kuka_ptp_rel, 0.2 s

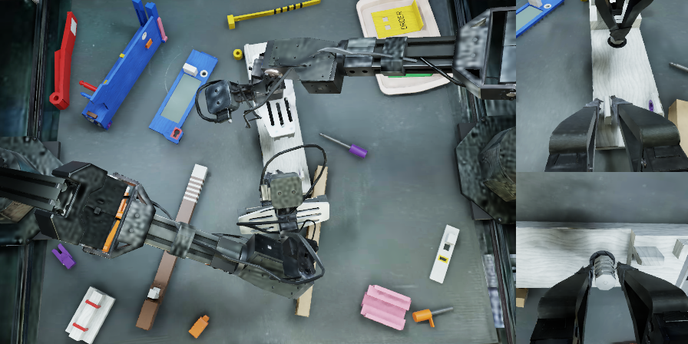R joints -15 25 0 0 64 -24, 118 -34 44, 0 0 -100, 99 15 0, 20. L joints -20 53 -29 52 98 -125, 0 -25 41, 86 10 -50, 12 -99 1, 7. Camera -199 8 874, 24 0 -97, -4 -100 -1

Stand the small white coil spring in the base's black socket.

R: PTP_REL {A1 -0.13, A2 0.10, A3 0.16, A4 0.00, A5 -0.28, A6 -0.13}
R: GRIP(0.0)
L: GRIP(0.0)
